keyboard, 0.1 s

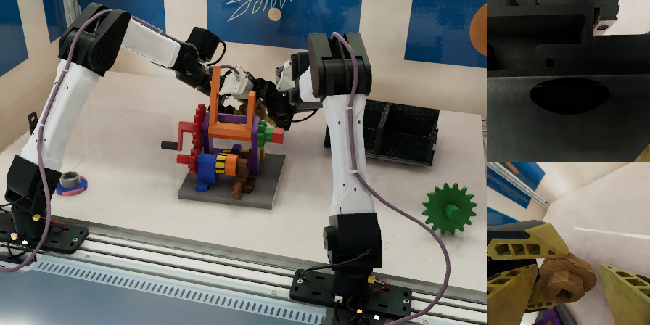R 25 676 1358, -66 43 61, 68 69 25, 84. L 16 671 1353, 82 56 7, -33 57 -75, 68. Camera 756, 0 52 85, 100 0 0

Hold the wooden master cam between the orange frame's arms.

R> d6 r9 s9 L> x42
